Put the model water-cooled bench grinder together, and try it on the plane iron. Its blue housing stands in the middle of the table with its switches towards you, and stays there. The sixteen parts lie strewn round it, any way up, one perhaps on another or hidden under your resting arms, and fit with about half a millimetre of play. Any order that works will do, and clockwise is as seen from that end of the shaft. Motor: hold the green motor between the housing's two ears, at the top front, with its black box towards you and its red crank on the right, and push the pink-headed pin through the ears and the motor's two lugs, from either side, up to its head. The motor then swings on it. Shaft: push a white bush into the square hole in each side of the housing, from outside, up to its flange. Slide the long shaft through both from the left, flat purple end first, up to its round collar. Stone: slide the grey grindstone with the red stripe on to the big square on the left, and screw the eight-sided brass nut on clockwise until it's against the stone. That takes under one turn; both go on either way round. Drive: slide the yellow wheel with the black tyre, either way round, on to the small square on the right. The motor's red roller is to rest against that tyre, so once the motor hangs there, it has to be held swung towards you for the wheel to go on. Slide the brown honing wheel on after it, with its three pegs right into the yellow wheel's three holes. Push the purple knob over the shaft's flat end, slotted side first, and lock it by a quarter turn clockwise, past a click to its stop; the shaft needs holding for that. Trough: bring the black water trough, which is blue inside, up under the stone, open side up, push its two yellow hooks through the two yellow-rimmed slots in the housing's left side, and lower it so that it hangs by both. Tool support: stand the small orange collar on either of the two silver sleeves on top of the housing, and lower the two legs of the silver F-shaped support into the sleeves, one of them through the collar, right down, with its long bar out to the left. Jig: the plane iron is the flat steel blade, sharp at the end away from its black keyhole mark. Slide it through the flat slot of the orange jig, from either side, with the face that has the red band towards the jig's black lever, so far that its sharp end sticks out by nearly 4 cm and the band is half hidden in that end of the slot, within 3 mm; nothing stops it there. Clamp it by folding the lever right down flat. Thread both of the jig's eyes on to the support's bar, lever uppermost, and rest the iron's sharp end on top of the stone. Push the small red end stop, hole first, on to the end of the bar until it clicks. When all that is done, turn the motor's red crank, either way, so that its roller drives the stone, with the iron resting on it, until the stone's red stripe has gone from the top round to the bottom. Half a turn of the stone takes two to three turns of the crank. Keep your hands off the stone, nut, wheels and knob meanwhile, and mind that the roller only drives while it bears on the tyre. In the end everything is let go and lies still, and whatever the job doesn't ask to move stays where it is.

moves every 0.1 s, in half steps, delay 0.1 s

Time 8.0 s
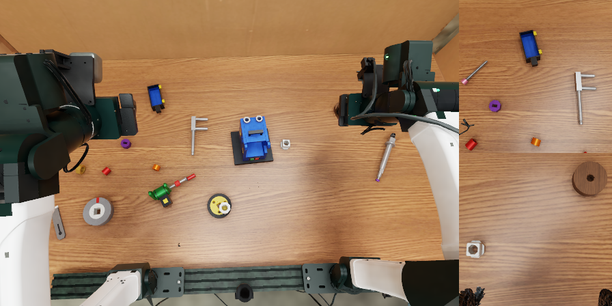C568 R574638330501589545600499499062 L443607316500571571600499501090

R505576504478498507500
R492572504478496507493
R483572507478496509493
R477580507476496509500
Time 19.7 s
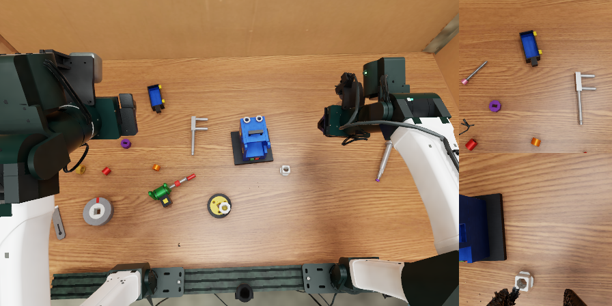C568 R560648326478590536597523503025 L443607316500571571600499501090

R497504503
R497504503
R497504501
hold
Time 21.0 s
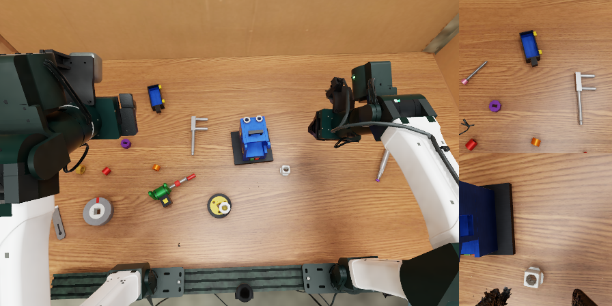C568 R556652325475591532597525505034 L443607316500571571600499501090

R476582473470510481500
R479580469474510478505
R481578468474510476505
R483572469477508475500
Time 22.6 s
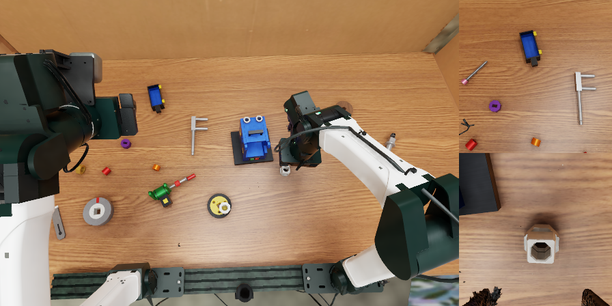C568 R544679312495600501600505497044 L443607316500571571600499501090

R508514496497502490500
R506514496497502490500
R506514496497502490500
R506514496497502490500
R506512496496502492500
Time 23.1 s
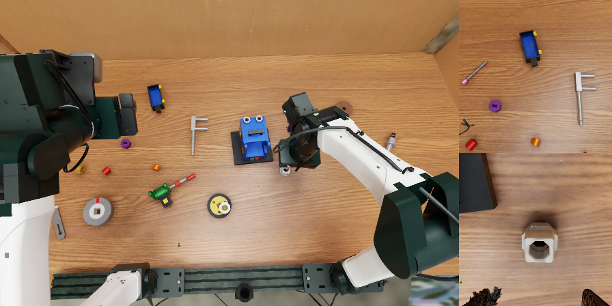C568 R544680311497600501600503496044 L443607316500571571600499501090

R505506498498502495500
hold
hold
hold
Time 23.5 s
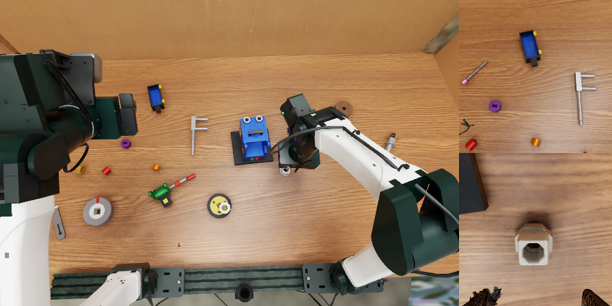C568 R545681311499600500600501495044 L443607316500571571600499501090

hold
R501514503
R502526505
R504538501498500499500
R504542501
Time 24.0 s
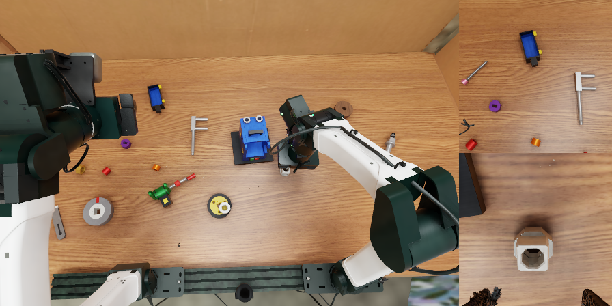C568 R545683311500600499600500495044 L443607316500571571600499501090

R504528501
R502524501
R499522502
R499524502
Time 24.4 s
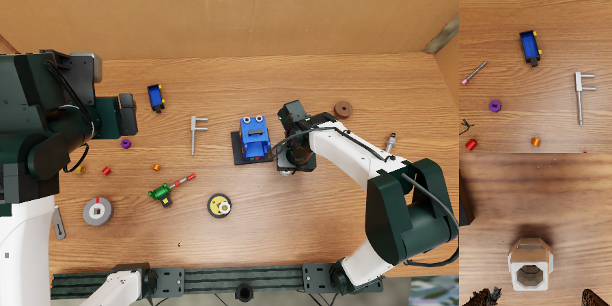C568 R545688311500600498600500495044 L443607316500571571600499501090

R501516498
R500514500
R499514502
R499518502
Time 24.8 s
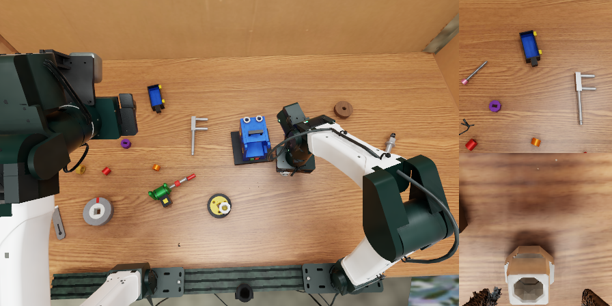C568 R545691311500600499600500495044 L443607316500571571600499501090

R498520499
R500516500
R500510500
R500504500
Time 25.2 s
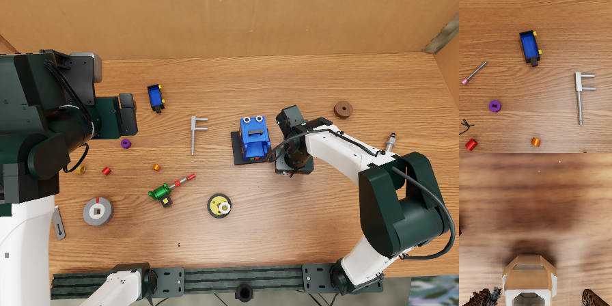C568 R545694311500600498600500495044 L443607316500571571600499501090

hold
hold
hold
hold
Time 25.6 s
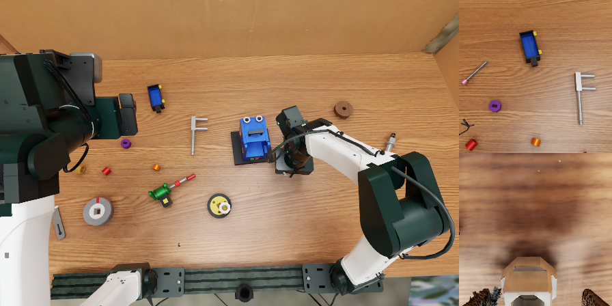C568 R545694311500600499600500495044 L443607316500571571600499501090

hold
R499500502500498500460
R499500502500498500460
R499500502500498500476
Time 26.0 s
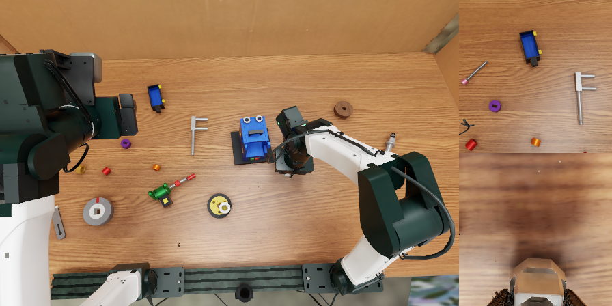C568 R545694311500600499600500495024 L443607316500571571600499501090

R499500502500498500476
R499500502500498500476
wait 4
R499494502 L506502502500504500500
R499488502 L509506503499508502500
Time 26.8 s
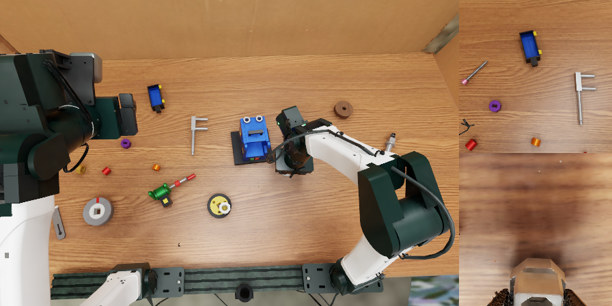C568 R545694311500600499600500496024 L443607316500571571600499501090

R501468503499502502490 L523512508497518501493
R500450506501502504490 L536520512497528503493
R495422513504502514490 L550530515495540502493
R487400519509500524490 L558538516493546502500
R488406523511502525490 L548534514493540502500
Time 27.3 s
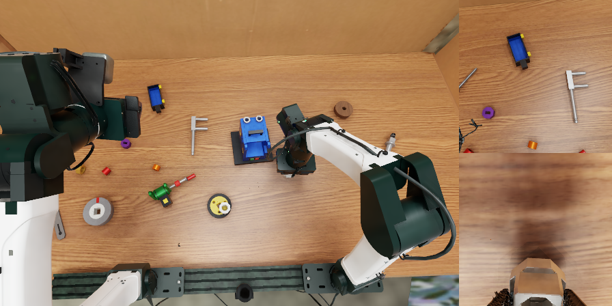C568 R546691309502600494600498496024 L446608317505570571600501492082

R482402521512500534490 L546534514493538502500
R481400512509500537490 L547534512496540501500
R482396509508500539490 L549534512496540501500
R476386513513498542490 L551534511496542501493
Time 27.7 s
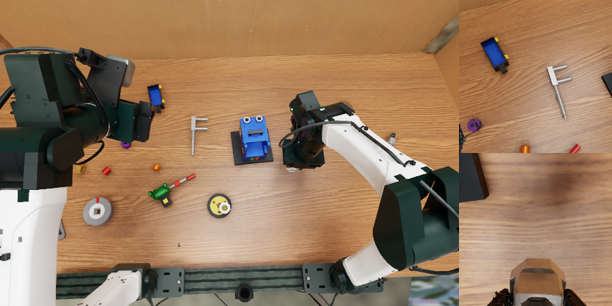C568 R546678310490599494599510495024 L453611318519571568596502472080

R474382508514496545490 L554534510496542499493
R473388505514496545490 L551532507496540499500
R461388508515496548490 L554534504499544497495
R450388510516496552490 L558534505499548497495
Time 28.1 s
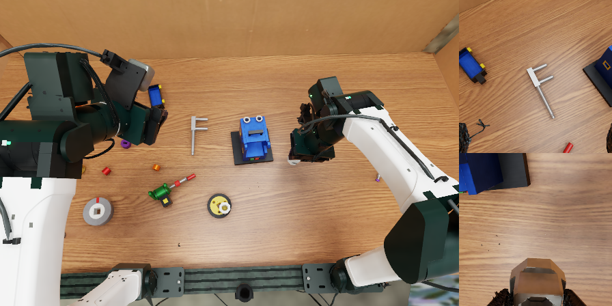C568 R544665311473596496596527496024 L460614319530572563589502455073

R453404507514496545490 L550530502499540497500
R442410510514494545490 L552530501499542497500
R428412511512492546490 L553528499501544496500
R433420511511494542490 L549526500501540496500
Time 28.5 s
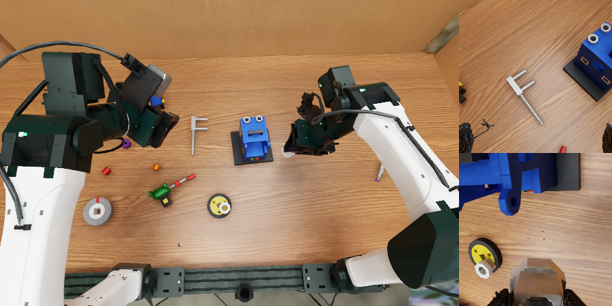C568 R538655313456590500590544500024 L467617319542571557579503438070

R427420511508492545490 L550528496502542494493
R419422508505490548490 L555528494504544493493
R427428509504492544490 L548526495503540492500
R424430506503492546490 L551526492503542492500
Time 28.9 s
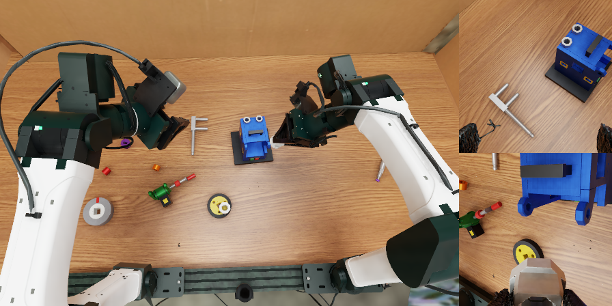C568 R529647316441581501581559506024 L473620319553569550566504425063

R420426504502490549490 L554526489505546491500
R432432502500492542490 L548522491505538491500
R434434496500490544490 L546522488506540489500
R437436493500490542490 L546520488506538489500
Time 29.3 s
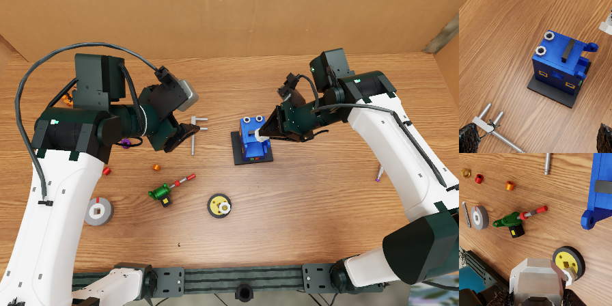C568 R520641317429571500570570510024 L479622318562566543553506415063

R441438488500488542490 L545520486504538489500
R449444482498488537490 L545520486506538487500
R458452479495490534490 L543518485506538487500
R464460477494490530490 L539516484506536487500
